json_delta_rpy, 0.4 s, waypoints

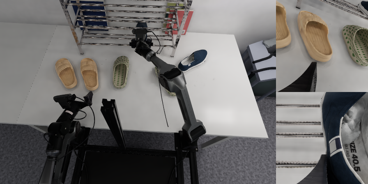R 587 -29 112, 80 2 -59, 4 -100 2, 72. L 167 266 139, 91 -15 -38, 0 -93 36, 100. Camera -200 -24 892, 47 0 -88, 4 -100 2

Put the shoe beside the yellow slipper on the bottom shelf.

{"right": {"position": {"x": -0.3, "y": 0.0, "z": -0.3}, "rotation": {"roll": -0.2, "pitch": 0.1, "yaw": -0.1}, "grip": 0.37}}
